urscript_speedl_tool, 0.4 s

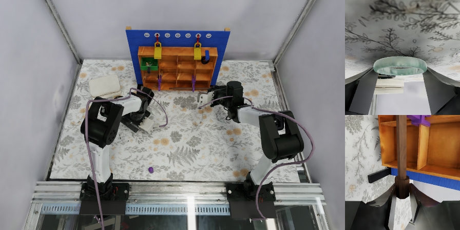R 206 866 640, -49 46 74, 0 -85 52, 21. L -224 971 545, -30 94 18, -51 0 -86, 72. Camera 981, 0 87 50, 100 0 0

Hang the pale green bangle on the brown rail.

speedl(in_tool([0.000, 0.000, 0.000, 0.00, 0.00, 0.00]), a=5) # right
rq_move(231) # right
speedl(in_tool([-0.047, 0.023, -0.178, 0.09, 0.08, -0.04]), a=5) # left
rq_move(87) # left
